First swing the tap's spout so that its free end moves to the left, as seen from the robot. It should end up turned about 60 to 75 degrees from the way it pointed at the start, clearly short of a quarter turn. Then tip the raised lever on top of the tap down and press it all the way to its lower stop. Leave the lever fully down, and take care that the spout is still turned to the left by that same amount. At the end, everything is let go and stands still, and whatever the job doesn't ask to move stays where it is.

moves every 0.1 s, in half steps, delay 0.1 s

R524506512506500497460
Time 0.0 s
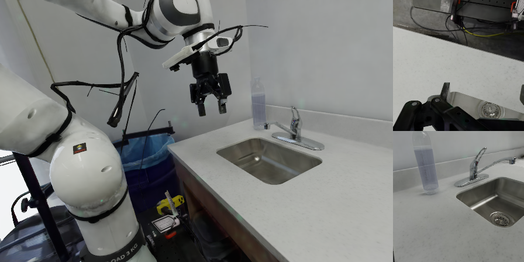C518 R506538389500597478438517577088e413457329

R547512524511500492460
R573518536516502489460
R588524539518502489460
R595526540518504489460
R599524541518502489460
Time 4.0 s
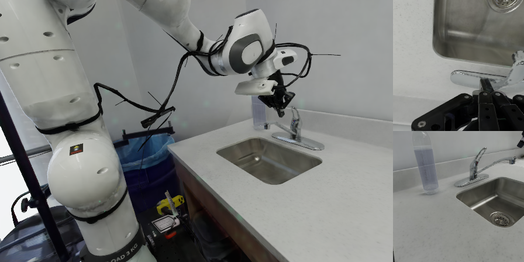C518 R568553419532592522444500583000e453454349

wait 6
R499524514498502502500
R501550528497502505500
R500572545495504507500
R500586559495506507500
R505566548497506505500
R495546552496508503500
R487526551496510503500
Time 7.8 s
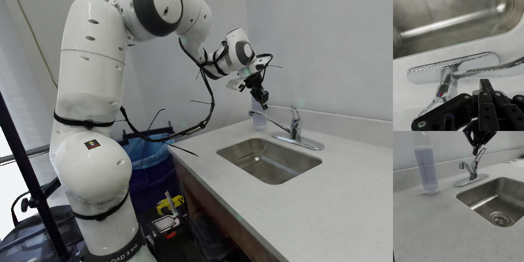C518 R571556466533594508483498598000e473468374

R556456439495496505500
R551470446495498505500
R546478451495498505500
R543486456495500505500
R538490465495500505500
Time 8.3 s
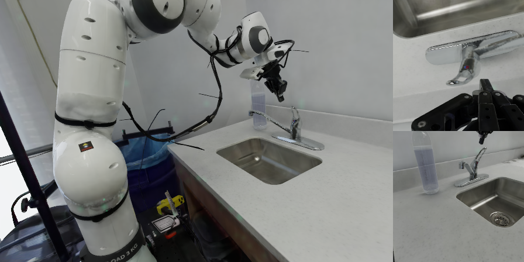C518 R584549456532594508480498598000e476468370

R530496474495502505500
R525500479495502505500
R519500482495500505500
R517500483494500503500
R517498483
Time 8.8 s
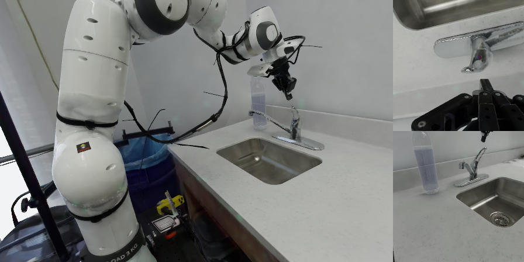C518 R590547452532595508480498598000e478469369

R515498483494502503500
R515498483497502505500
R515498481497502505500
R509500484497502505500
R506502487495502505500
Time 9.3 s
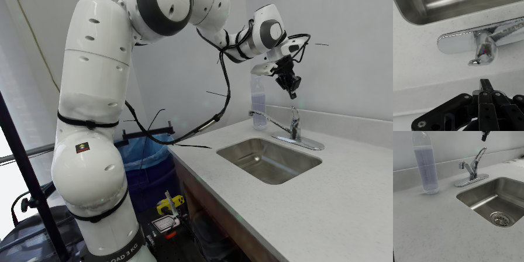C518 R593546450532594508480498598000e479470369

R501502492495500505500
R499502494495500505500
R497502494494500503500
R497502494494502503500
R497502496
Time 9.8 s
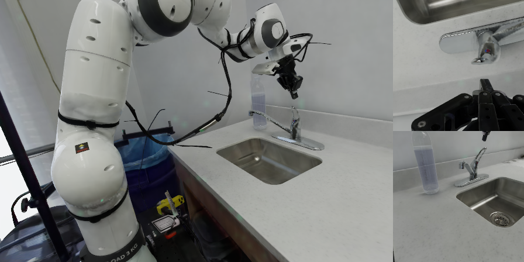C518 R593546449531595507480499598000e480470369

hold
hold
hold
hold
hold
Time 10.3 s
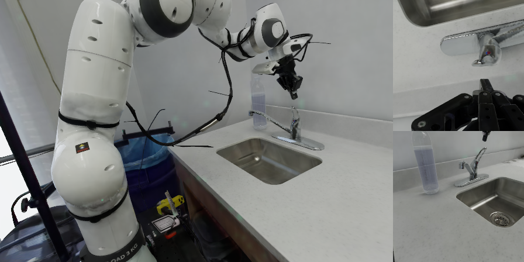C518 R593547449530595506480500598000e480471370

hold
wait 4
R502518500
R504538499
R494548499
R483554497
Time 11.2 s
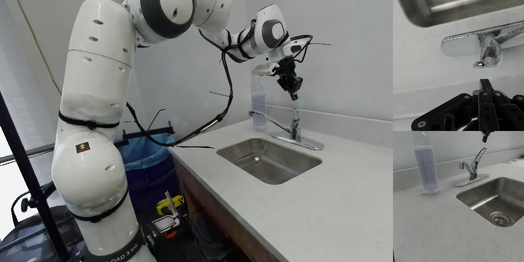C518 R593549448529595505481501598000e481471370

R469546497
R459536495
R450532493
R443532488
R442532484
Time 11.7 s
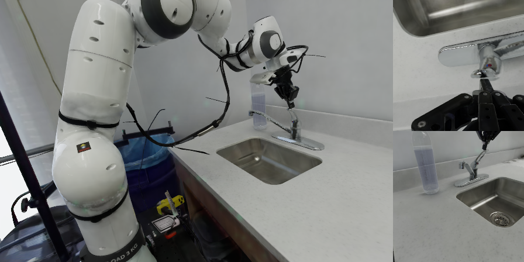C518 R589556449529596504481501598000e480471371

R444532484
R454532484
R463532484
R473524487
R481514487
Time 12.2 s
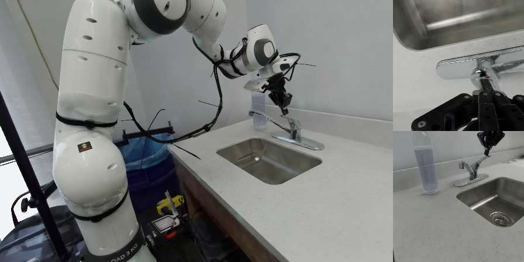C518 R583562449529596504481502598000e477469370

R481480485
R477454484
R457418473504502499540
R432392463502502500540
R417390458502502502540
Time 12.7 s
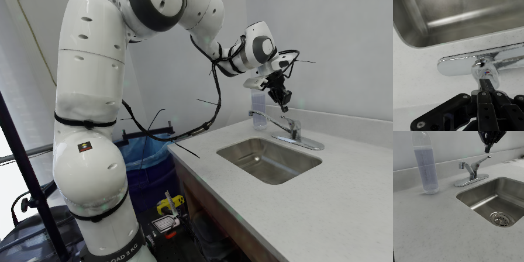C518 R583556448531595505481501598008e475467368

R409400457503500504540
R423438467503500504540
R441474478503500504540
R459500487503498506540
R468512492503500506537
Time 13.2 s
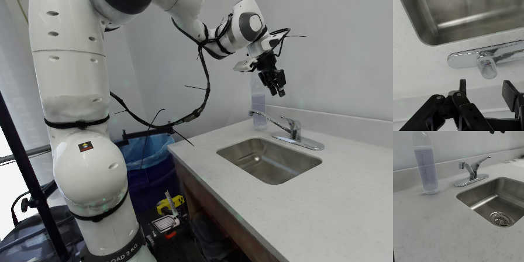C518 R575540443532595504482502598055e465460361

R475512494503500506527
R477508498505500505518
R481502497505500503509
R487498498
R493496497
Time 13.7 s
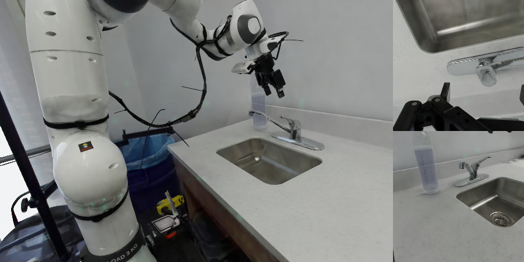C518 R571542443530595504482501598088e464459361

R500496498
R504498499
R507500503
R507502503
R505504503
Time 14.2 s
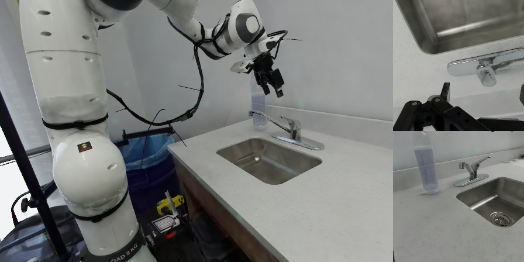C518 R570541442530595505483500598088e463459360

R503502504
R503502504
R503502504
R503502504
R503502504
R503502504
R503502504
R503502504
R503500504
R502500502
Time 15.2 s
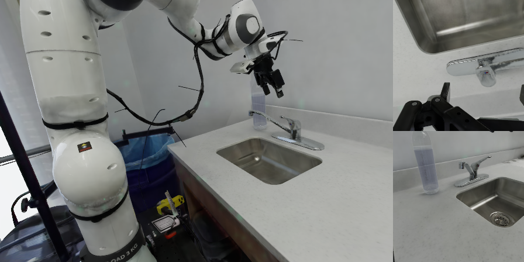C518 R571542442530595506482500598088e463459360

R502498502
R502498502
R502498502
R502498502
hold
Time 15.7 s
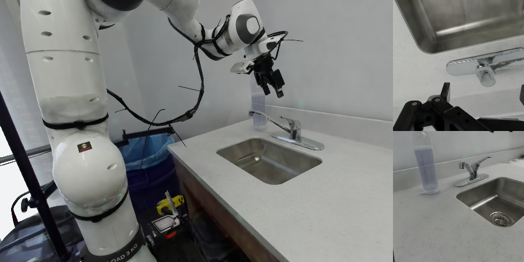C518 R571542442530595506482500598088e463459360

done
